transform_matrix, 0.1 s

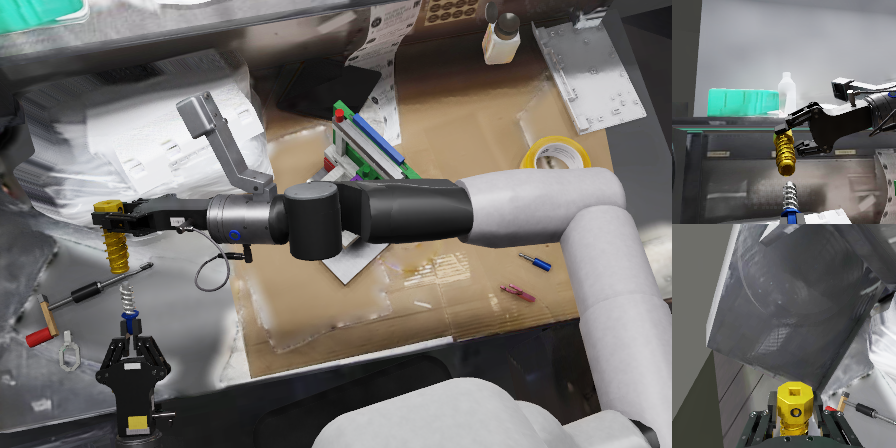R 446 227 319, 41 87 -27, 43 -45 -78, 32. L 327 262 230, 91 -27 32, -29 -96 2, 8. Camera 108 61 1099, 29 -10 -95, -34 -94 0
right matrix: 0.800 0.435 0.414 0.446 -0.204 -0.452 0.869 0.227 0.565 -0.779 -0.272 0.319; gripper: 0.032
left matrix: -0.304 -0.288 0.908 0.327 0.114 -0.957 -0.266 0.262 0.946 0.023 0.323 0.230; gripper: 0.008

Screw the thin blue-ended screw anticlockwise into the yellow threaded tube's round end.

right matrix: 0.800 0.434 0.414 0.446 -0.205 -0.451 0.869 0.227 0.564 -0.780 -0.271 0.319; gripper: 0.000
left matrix: -0.322 -0.256 0.911 0.335 0.104 -0.966 -0.235 0.260 0.941 0.019 0.338 0.243; gripper: 0.000
